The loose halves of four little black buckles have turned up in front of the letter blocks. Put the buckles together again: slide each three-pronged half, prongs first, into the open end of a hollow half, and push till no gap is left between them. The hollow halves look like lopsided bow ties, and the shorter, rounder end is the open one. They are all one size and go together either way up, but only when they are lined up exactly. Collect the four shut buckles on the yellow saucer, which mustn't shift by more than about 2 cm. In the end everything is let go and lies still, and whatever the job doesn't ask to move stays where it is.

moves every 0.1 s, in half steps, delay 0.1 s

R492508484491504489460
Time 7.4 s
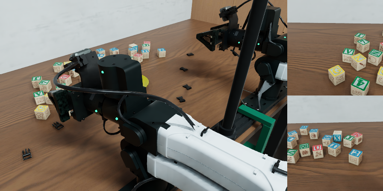C535 R554571451426511567567501574094 L458574364423513562563502578094

R485516467479508479460
R484500461478516475465 L488508492490504487460
R493468475483530482482 L475514483480508476460
R500468485482538484492 L472510482474514468465
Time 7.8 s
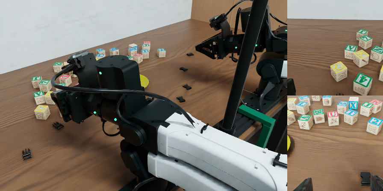C535 R548580441427535558562499579042 L456577362422520559560501580064

R500474487480542485500 L478488495477526473483
R495472485478542490500 L479480503477532478492
R484468481476540496500 L477482502475534479500
R478468475473538499500 L471482500474534481500
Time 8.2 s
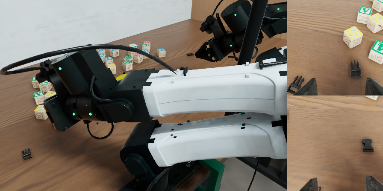C535 R548584434445559559569491572038 L451583356432549555562498578039

R470472468470536503500 L465480496473532484500
R464478459467532504500 L461482492472530487500
R459484455466530503500 L455482488470528487500
R458488451461528501500 L451486485469526490500
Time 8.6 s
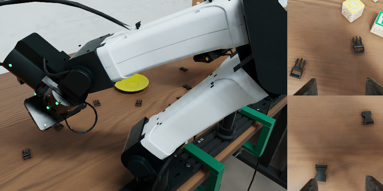C535 R547585429464574557577489562038 L447586353452571552570495571039

R457496445457524498500 L448490482467524491500
R457504440456522496500 L449500475465522490500
R458510438455520494500 L445504472462520489500
R460514437455520494500 L447510471461520487500
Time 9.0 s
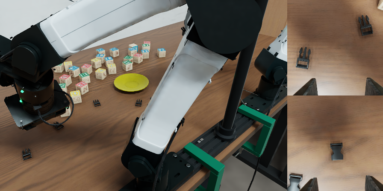C535 R543588422479586546584491554038 L443589351471585543576494564039

R463518438455520492500 L450514472459520488500
R465524443454520490500 L453520475459520488500
R467528447454518490500 L458526480458520486500
R474530459454518490500 L465528485459518488500
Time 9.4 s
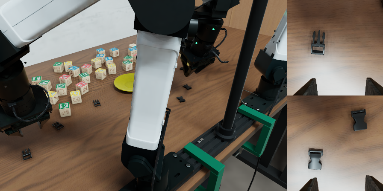C535 R539594414491595528588494547038 L438594347487596526580495560039

R479528468459516492500 L471526489463518491500
R479522474465514496500 L475520489468514493500
R477506480477508502500 L477508493479510498500
R474502486482506504500 L479506497485508500500
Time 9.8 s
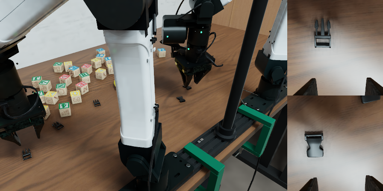C535 R540600410502599511591493541038 L436599345498600509584497555039

R473502490485506507500 L480506500489508501500
R473506495487506506500 L481510502489508501500
R478506495489504505500 L484510503491508500500
R480510496488504503500 L482508504491508500500
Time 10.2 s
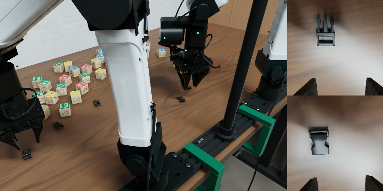C535 R538603409503600504592496539038 L436602344500600503585498553039

R483510497488502503500 L482508504491508500500
R486508498490502502500 L483506506491508500500
R489504496495500503500 L483502506495506503500
R489502496 L483496506497504503500
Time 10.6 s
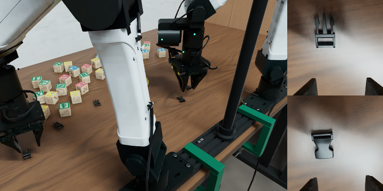C535 R537604409503600500593497537038 L436604344502600499586499552039

R490500498 L485494505
R490500498 L483494506
R490500498 L483494506
R490500498 L484494508
R490498498 L484494508
R493498499 L484494508
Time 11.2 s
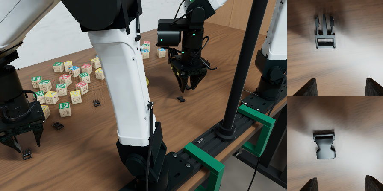C535 R537605409503600500593497537038 L436604344502600499586499551039

R493498499 L484494508
R494498501 L484494508
R494498501 L484494508
R494498501 L487496506
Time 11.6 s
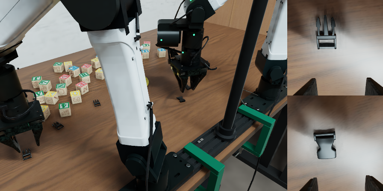C535 R537605409503600499593497537038 L435604345502600499586499551039

R494498501 L495500503
R494498501
R496498500
R496496500
R496496500
R489508505 L493510503
R484518509 L485522507
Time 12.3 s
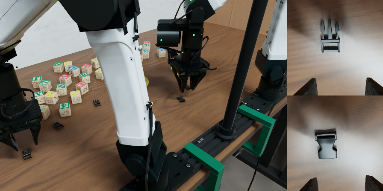C535 R536605409503600499593498537038 L434604345501600498586500551039

R484526512 L481528511
R486526513 L481528511
R492518510 L485518507
R498518505 L491516504
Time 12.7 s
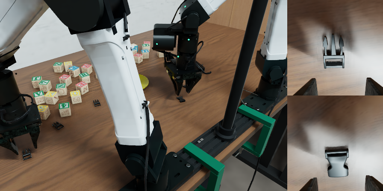C535 R534609410502600499593498537038 L432608346502600498587499550039

R501518502 L493516503
R504518500 L496518502
R511520499 L502520499
R513522500 L505522497
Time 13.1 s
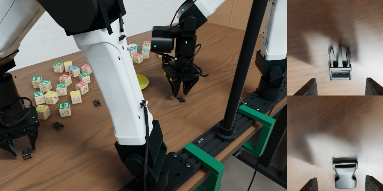C535 R532611411500600499593500537038 L430610347500600499587500550039

R513520500 L509520496
R515518500 L514522496
R513518499 L515524495
R513516499 L517524494
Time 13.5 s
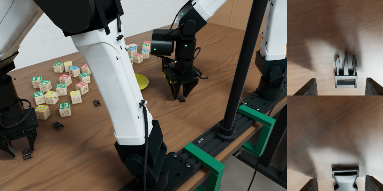C535 R532613411500600499593500537038 L429611347499600499587502550039

R513514500 L521522493499500494500
R513510500 L519518493
R511508499 L519516493
R511508499 L517516494
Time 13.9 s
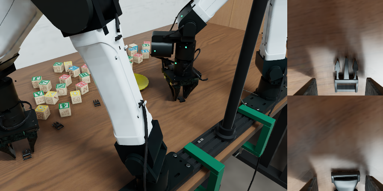C535 R532615411501600499593500537038 L429613347499600499587501550039

R511508499 L517516494
R511506499 L519516493
R511506499 L518514492
R511506499 L518514492
R509504500 L517514494
R509504500 L516514492
R506504499 L516514492
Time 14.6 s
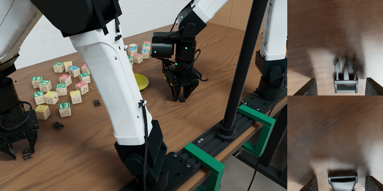C535 R533615411501600499593499537038 L429613347499600499587501550039

R506504499 L516514492
R506504499 L516514492
R507504501 L517514494
R506504499 L515512493
R506504499 L509506496
R507504501 L505504497
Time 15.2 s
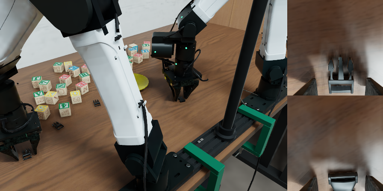C535 R533615411501600499593499537038 L430614347501600498587500550039

R506504499 L505504497
R506504499 L505504497
R506504499 L505504497
R506504499 L505504497
R507504501 L505504497
R506504499 L503502497
R506504499 L501502497
R507504501
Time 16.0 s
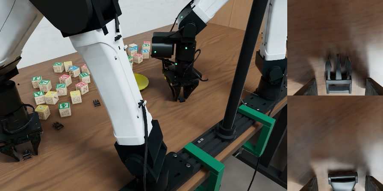C535 R533615411501600499593499537038 L431614347501600498587500550039

R506502499
R506504499499502498463
R506504499499502498463
R509504500500502496483
R510504502500502496483
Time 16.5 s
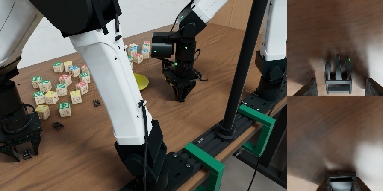C535 R532615410501600498593500537018 L431614347501600498587500550039

R510502502500502496483
R509502500
R509504500
R507502501
R507502501
R507502501
R507502501
R507502501
R507502501
R507474501501506497490
R504444500501510497490
R494422501501514502490
R445410490502524514490
R417410477503534521490
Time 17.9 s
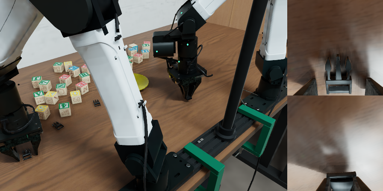C535 R537611410510599498594491534018 L431614347501600498587500550039

R422430474502534519490
R425458462501536513490
R425482457501538506490
R430490458502536504490
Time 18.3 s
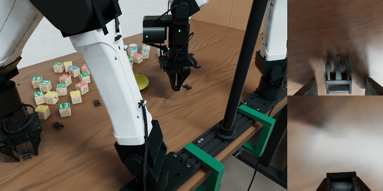C535 R524603406504600498599497517018 L431614347501600498587500550039

R439506464500536504490
R449518471501536506490
R458526475501532506490
R460518476501528506490
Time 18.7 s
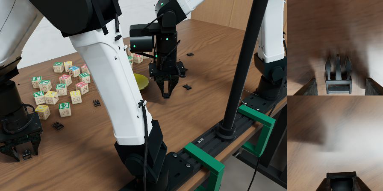C535 R519607402505600498600495502018 L431614347501600498587500550039

R466512483501522506490 L503500501500500500462
R470508487502516508490 L503500501500500500462
R475506489500512509490 L502500499499500498484
R480506490501510506490 L502500499499500498484
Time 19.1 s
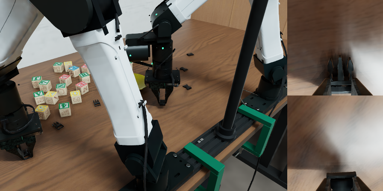C535 R517611401504600498600495492018 L431614347501600498587500550018

R487508491500508504490 L502500499499500498484
R491512491501506502490
R494514492501506502490
R498512492
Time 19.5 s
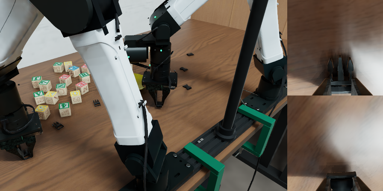C535 R515613400502600498599498488018 L431614347500600498587500549018

R500508491
R500504491
R500502491
R500500491
